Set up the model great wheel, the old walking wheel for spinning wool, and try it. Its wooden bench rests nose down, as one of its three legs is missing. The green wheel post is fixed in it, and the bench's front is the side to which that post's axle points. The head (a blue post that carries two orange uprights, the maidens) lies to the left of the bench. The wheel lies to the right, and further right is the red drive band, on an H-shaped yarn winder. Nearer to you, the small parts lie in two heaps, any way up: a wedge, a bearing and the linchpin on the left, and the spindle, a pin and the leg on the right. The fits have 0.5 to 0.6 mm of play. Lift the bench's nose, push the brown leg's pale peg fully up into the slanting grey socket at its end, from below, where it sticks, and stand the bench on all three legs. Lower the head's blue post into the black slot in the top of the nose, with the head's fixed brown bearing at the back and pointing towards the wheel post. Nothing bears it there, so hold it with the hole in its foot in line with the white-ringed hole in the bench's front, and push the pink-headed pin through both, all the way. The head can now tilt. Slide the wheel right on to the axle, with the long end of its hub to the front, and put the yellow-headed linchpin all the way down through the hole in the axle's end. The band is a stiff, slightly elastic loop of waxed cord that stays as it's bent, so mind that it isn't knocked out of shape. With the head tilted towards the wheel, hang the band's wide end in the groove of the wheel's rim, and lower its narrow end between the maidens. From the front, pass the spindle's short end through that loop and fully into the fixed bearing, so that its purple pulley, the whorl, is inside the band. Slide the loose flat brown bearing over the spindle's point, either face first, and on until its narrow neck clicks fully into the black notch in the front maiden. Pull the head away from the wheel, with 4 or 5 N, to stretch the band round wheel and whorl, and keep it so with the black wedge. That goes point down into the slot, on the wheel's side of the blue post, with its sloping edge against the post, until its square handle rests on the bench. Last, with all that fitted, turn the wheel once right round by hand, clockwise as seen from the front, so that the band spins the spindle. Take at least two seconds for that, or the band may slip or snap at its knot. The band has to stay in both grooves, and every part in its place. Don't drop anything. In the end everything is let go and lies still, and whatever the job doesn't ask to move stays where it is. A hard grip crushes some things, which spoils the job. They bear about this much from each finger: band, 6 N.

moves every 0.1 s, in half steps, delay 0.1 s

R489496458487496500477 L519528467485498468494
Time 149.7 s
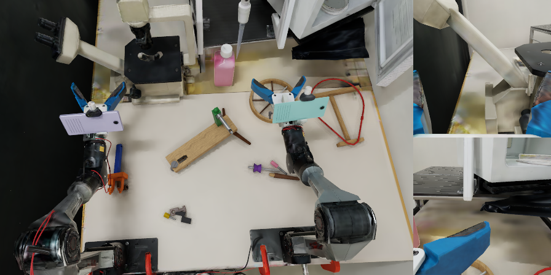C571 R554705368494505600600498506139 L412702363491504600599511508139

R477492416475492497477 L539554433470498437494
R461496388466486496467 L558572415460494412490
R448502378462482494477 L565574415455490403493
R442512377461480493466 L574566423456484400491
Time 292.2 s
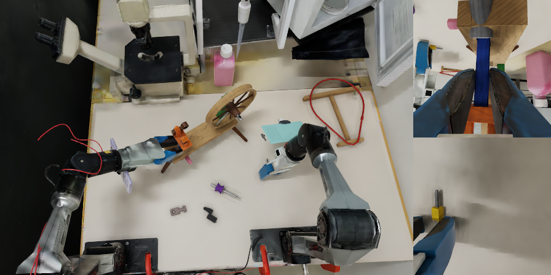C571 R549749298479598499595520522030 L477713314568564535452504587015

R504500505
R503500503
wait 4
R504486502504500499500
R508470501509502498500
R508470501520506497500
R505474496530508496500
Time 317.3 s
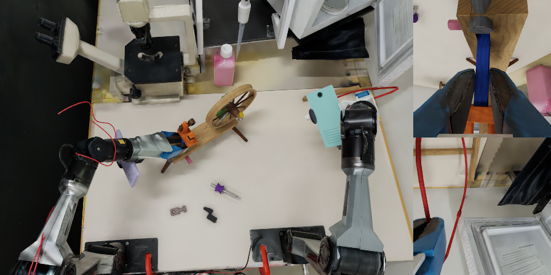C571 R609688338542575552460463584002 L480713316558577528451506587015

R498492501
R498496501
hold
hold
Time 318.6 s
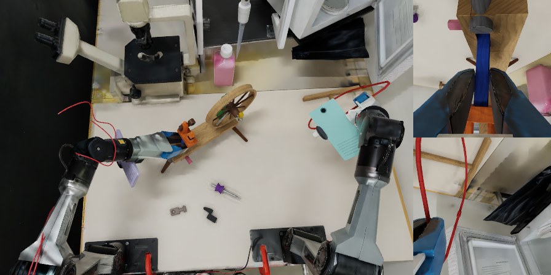C571 R605686336526579556434472570002 L480713316558577528451506587015

R462486497493440485500
R458488493492438483500
R453490489486444473500
R450488486482452461500
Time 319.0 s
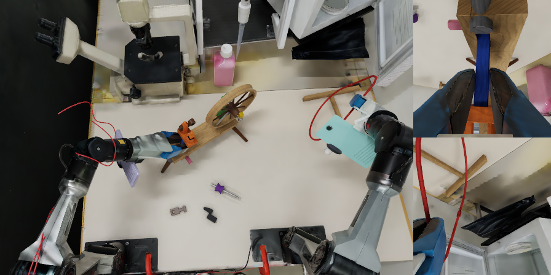C571 R600685335513581558413481546002 L480713316558577528451506587015

R452488482483458450500
R455488479487462442500
R456490477492458442500
R456496477497456446500
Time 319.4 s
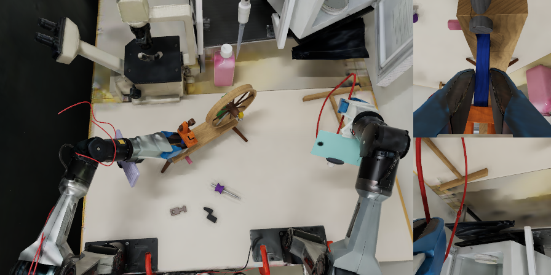C571 R591683332519582555403508522002 L480713316558577528451506587015

R450494479504448453500
R445490480507442458500
R440486479510438461500
R431486478512436464500
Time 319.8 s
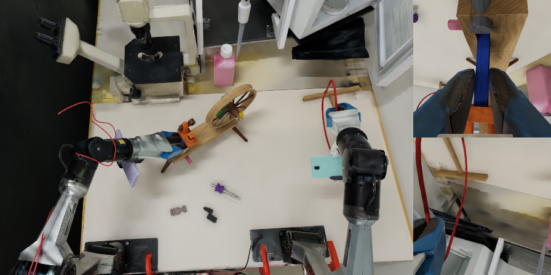C571 R584683326523576561406533493002 L480713316558577528451506587015

R424488476517434466500
R426488475519436467500
R422490470516436469500
R419490470509436470500
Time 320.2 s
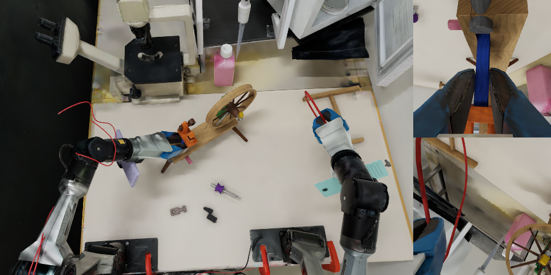C571 R573682321511568572422551464002 L480713316558577528451506587015

R414490466506438469500
R410494462502440470500
R409496460503444472500
R410496462506448472500
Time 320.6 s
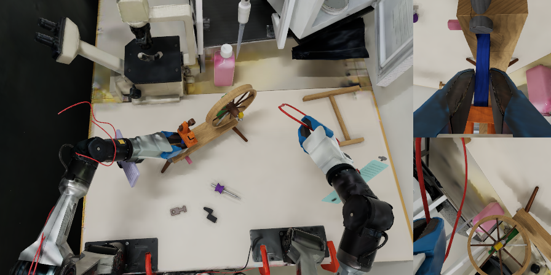C571 R560680315496565576449564442002 L480713316558577528451506587015

R408490466507450477500
R405490468505450481500
R413490478507454489500
R415488486513456497500
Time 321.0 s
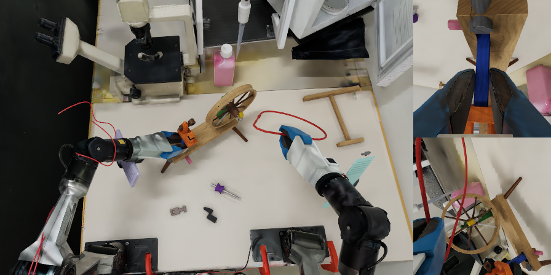C571 R547679309484564575474571434002 L480713316558577528451506587015

R432488498520468509500
R444492504525478521500
R454496513515486519500
R455492521504486512500
